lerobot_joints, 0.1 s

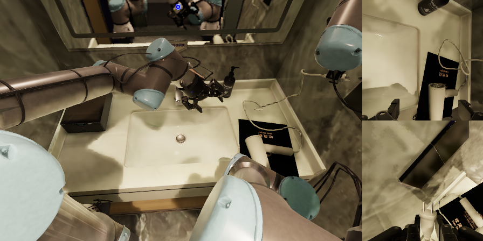R joints 52 -126 114 -102 -107 -86, 295 -499 410, 13 -46 -88, -67 61 -43, 26. L joints -117 -93 -115 -43 58 -213, 351 -149 237, 0 -60 -80, 0 -80 60, 87. Camera -115 9 777, 60 -5 -80, -7 -100 1
{"right_j1.pos": 51.8, "right_j2.pos": -125.9, "right_j3.pos": 114.2, "right_j4.pos": -102.4, "right_j5.pos": -106.6, "right_j6.pos": -85.5, "right_grip.pos": 30, "left_j1.pos": -117.2, "left_j2.pos": -92.7, "left_j3.pos": -115.4, "left_j4.pos": -42.7, "left_j5.pos": 57.8, "left_j6.pos": -212.6, "left_grip.pos": 100}

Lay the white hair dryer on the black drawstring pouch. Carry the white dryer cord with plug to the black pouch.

{"right_j1.pos": 47.3, "right_j2.pos": -120.6, "right_j3.pos": 127.8, "right_j4.pos": -116.9, "right_j5.pos": -99.3, "right_j6.pos": -82.8, "right_grip.pos": 0, "left_j1.pos": -117.2, "left_j2.pos": -92.7, "left_j3.pos": -115.4, "left_j4.pos": -42.7, "left_j5.pos": 57.8, "left_j6.pos": -212.6, "left_grip.pos": 100}
